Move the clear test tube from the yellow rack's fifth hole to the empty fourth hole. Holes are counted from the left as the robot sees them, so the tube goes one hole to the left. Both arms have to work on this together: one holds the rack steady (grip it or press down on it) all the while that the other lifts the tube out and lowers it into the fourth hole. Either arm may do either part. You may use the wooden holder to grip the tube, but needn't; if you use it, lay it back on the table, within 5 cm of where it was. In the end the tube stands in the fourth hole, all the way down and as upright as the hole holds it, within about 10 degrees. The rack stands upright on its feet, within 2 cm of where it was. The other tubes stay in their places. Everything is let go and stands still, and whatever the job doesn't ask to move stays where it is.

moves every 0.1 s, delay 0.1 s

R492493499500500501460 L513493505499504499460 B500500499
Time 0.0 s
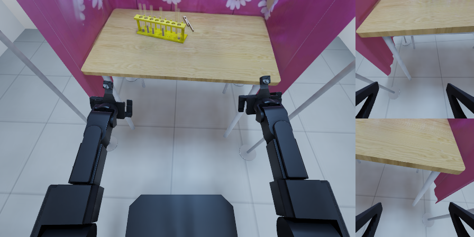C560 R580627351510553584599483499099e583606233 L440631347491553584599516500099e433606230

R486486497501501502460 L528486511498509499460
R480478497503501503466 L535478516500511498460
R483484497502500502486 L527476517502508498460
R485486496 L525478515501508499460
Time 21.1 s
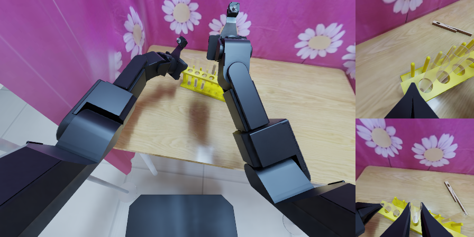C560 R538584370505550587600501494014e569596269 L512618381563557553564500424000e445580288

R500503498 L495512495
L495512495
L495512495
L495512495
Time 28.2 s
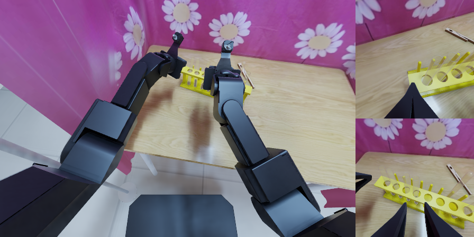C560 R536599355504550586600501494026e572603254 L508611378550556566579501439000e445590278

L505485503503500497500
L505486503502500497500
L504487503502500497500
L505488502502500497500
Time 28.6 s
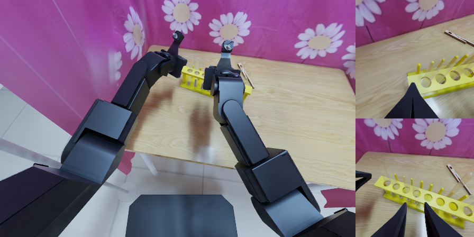C560 R536599355504550586600501494026e572603254 L508609378550555567580501440000e446590278

L504492501
L502494501
L500497501
hold
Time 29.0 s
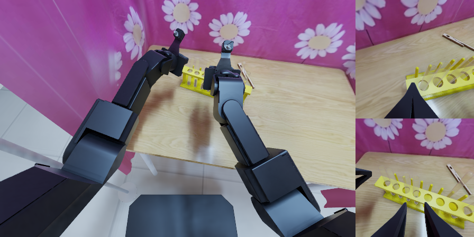C560 R536599355504550586600501494026e572603254 L509607378551553568580500439000e447590278

hold
hold
hold
hold
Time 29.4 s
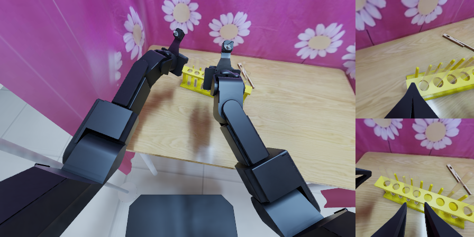C560 R536599355504550586600501494026e572603254 L509607378551553568580500440000e447590278

hold
hold
hold
hold
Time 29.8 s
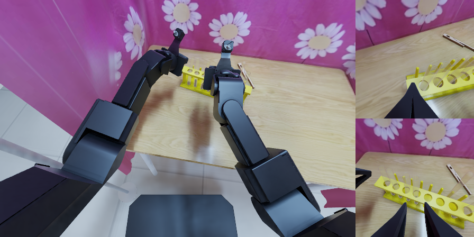C560 R536599355504550586600501494026e572603254 L509607378551553568580500440000e446590278

hold
hold
hold
hold
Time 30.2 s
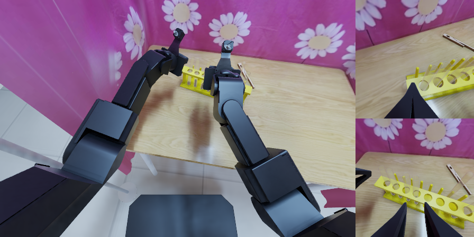C560 R536599355504550586600501494026e572603254 L509607378551553568580500440000e446590278

done
